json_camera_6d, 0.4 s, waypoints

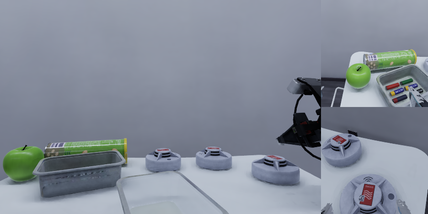R 275 67 426, -34 41 84, 92 -2 39, 64. L -309 -32 296, 10 17 98, 99 -9 -9, 87. Camera 183, -2 -100 -4
{"right": {"position": [0.275, 0.067, 0.426], "rotation": [-0.173, -0.912, 0.372, 0.923, -0.018, 0.385], "gripper": 0.064}, "left": {"position": [-0.309, -0.032, 0.296], "rotation": [-0.073, -0.982, 0.174, 0.992, -0.089, -0.086], "gripper": 0.087}}

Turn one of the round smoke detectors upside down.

{"right": {"position": [0.277, 0.084, 0.433], "rotation": [-0.188, -0.914, 0.358, 0.905, -0.020, 0.424], "gripper": 0.064}, "left": {"position": [-0.309, -0.032, 0.296], "rotation": [-0.073, -0.982, 0.173, 0.992, -0.089, -0.086], "gripper": 0.087}}
